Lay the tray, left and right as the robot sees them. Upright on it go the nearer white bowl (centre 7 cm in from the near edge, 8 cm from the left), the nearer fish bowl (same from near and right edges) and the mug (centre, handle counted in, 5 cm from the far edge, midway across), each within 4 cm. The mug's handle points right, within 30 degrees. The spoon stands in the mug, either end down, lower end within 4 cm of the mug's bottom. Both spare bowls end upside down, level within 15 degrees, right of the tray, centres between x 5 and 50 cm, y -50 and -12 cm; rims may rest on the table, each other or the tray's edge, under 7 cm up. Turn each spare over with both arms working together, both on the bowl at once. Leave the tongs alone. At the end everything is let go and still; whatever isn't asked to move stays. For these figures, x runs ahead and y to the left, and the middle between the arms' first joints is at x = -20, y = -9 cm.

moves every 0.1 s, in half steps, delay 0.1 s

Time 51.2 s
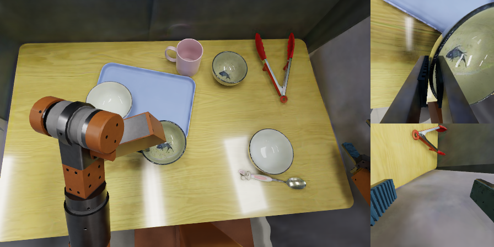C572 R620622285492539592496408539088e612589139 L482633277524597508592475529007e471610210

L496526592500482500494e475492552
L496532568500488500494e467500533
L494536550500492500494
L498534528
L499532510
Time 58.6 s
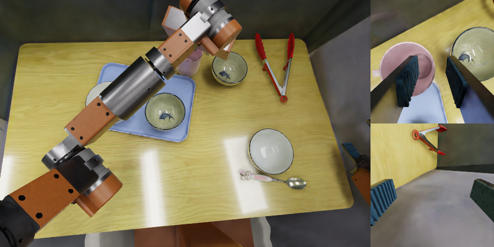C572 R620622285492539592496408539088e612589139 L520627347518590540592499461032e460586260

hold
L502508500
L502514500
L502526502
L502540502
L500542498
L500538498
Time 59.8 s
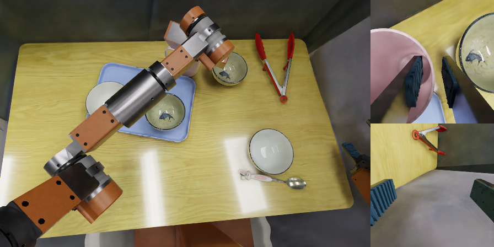C572 R620622285492539592496408539088e612589139 L521638347518590540592499460015e460589257

L500500500500500500491
L498500500500500500494
L498500500500500500494
L500500500500500500494
L500492500
L500484500
L495472494
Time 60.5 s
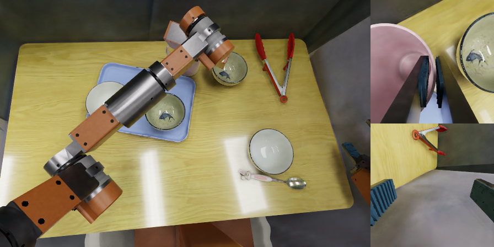C572 R620622285492539592496408539088e612589139 L521637347518590540592499461007e459589257

L489460485
L470460471500508500494
L455464458500516500494
L434480450500526500494
L420490445500538500494
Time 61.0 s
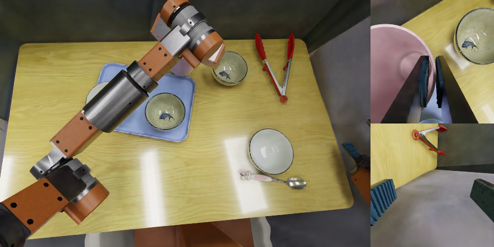C572 R620622285492539592496408539088e612589139 L513627339522590538588499452007e451592255

L408500448500544500494
L404506452500546500494e390518471
L407516460502540500494e400510469
L415524465502536500494
L434530474500526502494
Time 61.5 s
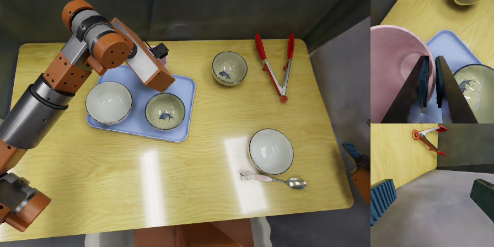C572 R620622285492539592496408539088e612589139 L490629326536590527561500420007e425597249

L453534486500516502494
L477528492500508500494
L488524497
L496514498
L500508498
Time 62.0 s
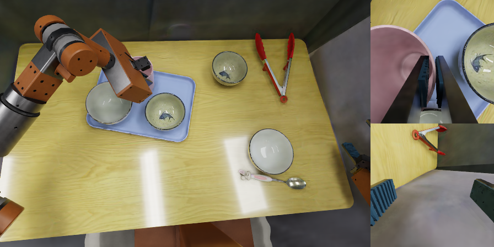C572 R620622285492539592496408539088e612589139 L481636323538590523552500414007e414597244

L500504500
hold
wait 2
L500500500500500500526
L500500500500500500526
L500500500500500500518
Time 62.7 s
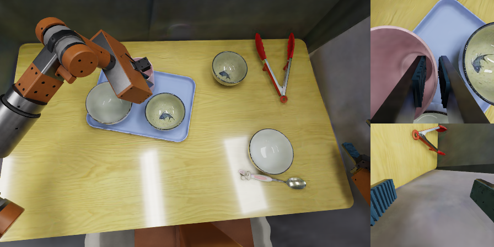C572 R620622285492539592496408539088e612589139 L481637323538590523552500414020e414597244

L500500500500500500506
hold
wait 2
L500498500495500508500
L498496498491498515500
L500492500482496529500
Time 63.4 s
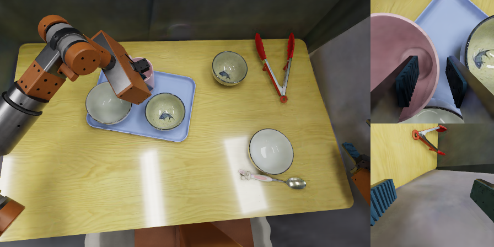C572 R620622285492539592496408539088e612589139 L480637322534592520552500415032e416595247

L500490500475496540500
L502492502474496542500
L502496502474494542500
L504496502481496531500
L506496504488498519500
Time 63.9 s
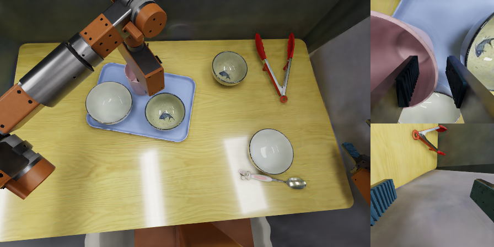C572 R620622285492539592496408539088e612589139 L480637321498600498557499418032e432584264

L504498504495498508469
L502498502500500502469
L500500500500500500479
L500500500500500500491
L500500498500500500495
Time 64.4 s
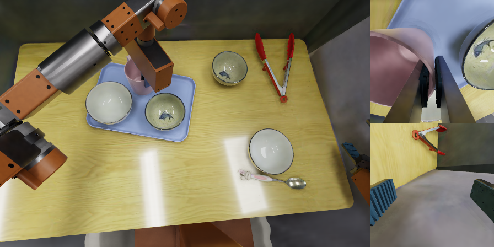C572 R620622285492539592496408539088e612589139 L481636322492600495557500418006e438580268

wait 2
L500496500
L500490500500504500496
L494484497500520500496
L490482497500534500496
L482488496500554500496
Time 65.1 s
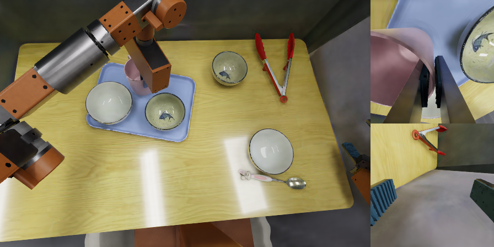C572 R620622285492539592496408539088e612589139 L480635321492600495548499412006e436579268

L476492496500572500496e468504495
L472496500500578500496e467506491
L474500500500582500496
L472500504500582500496
L469500509500582500496
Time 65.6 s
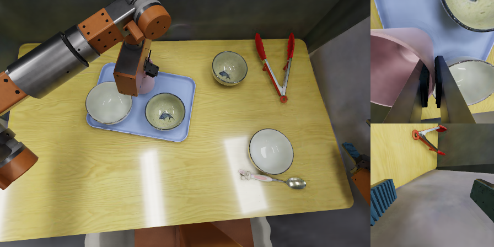C572 R620622285492539592496408539088e612589139 L474633321490600502477499403006e426578268

L473500516502582502496e469504489
L474498518502582502496e479512486
L483504517498582500496
L484504521500584500496
L486506523500578500496e482500494
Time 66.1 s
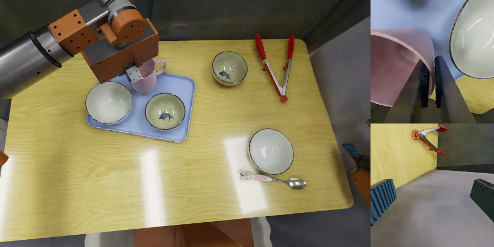C572 R620622285492539592496408539088e612589139 L469633325496600509413501451005e416576267

L488508523500570500496e497512490
L497514514500550500496
L495516510500532500496
L498512504500514500496e513520489
L498506500e521530484
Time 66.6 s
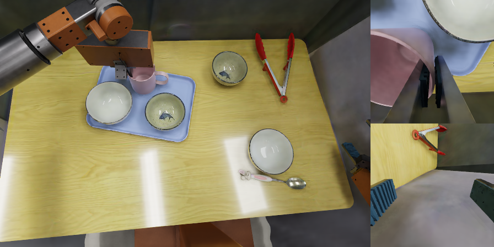C572 R620622285492539592496408539088e612589139 L466636330500599511400500499005e413576266

L504506496
hold
hold
hold
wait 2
R493502507496502504460 L500500500500500500528
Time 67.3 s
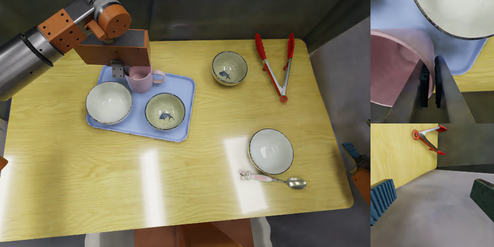C572 R620622285492539592496408539088e611590140 L465636330499599511400500498005e415579265

R485502517493504507460 L500500500500500500528
R471500534489508515460 L500492500500500500519
R460502547482510521467 L500482500500500500507e512508497
R444500566477514530479 L501466492e512508497
R433500579473518536491e402552642 L506456482
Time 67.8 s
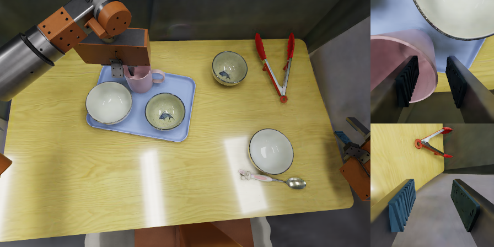C572 R612626292491552585510415552039e597597154 L465634330499599511400499499032e416579264

R426498590473520538500e416542661 L513446469498498496500
R420500594471520540500 L522438456495494490500
R418498595468520541500 L541442441490488479540
R418496595468520541500e468506664 L556448429486484473540
R420498596469520539500e495502650 L573456426481478464540
